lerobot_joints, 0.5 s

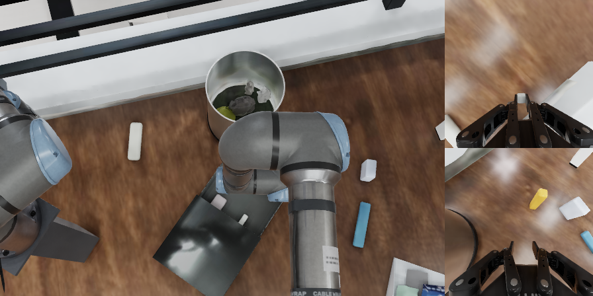R joints -62 -184 -85 9 70 38, 605 -211 73, 30 -23 -93, -24 -96 16, 48. L joints -19 -185 -112 27 90 -107, 240 561 76, 0 0 -100, 4 100 0, 21. Camera 121 -185 1597, 24 13 -96, 49 -87 0
{"right_j1.pos": -61.8, "right_j2.pos": -184.3, "right_j3.pos": -85.5, "right_j4.pos": 9.3, "right_j5.pos": 69.8, "right_j6.pos": 38.3, "right_grip.pos": 55, "left_j1.pos": -18.9, "left_j2.pos": -184.8, "left_j3.pos": -112.2, "left_j4.pos": 27.0, "left_j5.pos": 89.7, "left_j6.pos": -107.3, "left_grip.pos": 24}

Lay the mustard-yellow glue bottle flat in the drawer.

{"right_j1.pos": -61.6, "right_j2.pos": -194.2, "right_j3.pos": -75.2, "right_j4.pos": 33.2, "right_j5.pos": 46.7, "right_j6.pos": 45.1, "right_grip.pos": 55, "left_j1.pos": -18.9, "left_j2.pos": -184.8, "left_j3.pos": -112.2, "left_j4.pos": 27.0, "left_j5.pos": 89.7, "left_j6.pos": -107.3, "left_grip.pos": 0}
